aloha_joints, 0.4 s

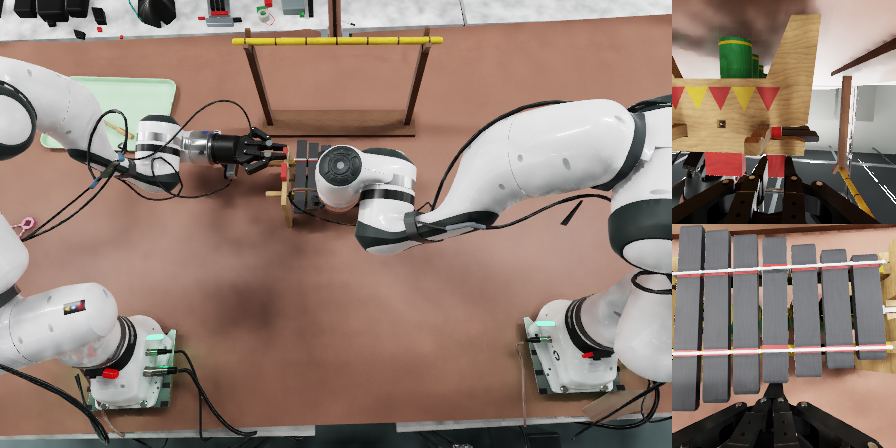R joints 52 21 11 -118 -24 143 84, 302 15 125, 21 1 -98, -4 -100 -2, 0. L joints 15 41 -28 -124 -85 108 -20, 452 154 149, -9 -100 -1, 100 -9 0, 20. Camera -90 16 1039, 36 1 -93, -3 -100 -2
[0.264, 0.714, -0.497, -2.163, -1.482, 1.884, -0.352, 0.22, 0.914, 0.375, 0.191, -2.053, -0.424, 2.498, 1.470, 0.00]

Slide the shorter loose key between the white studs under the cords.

[0.263, 0.714, -0.498, -2.166, -1.481, 1.883, -0.362, 0.00, 0.921, 0.366, 0.186, -2.060, -0.418, 2.491, 1.471, 0.00]
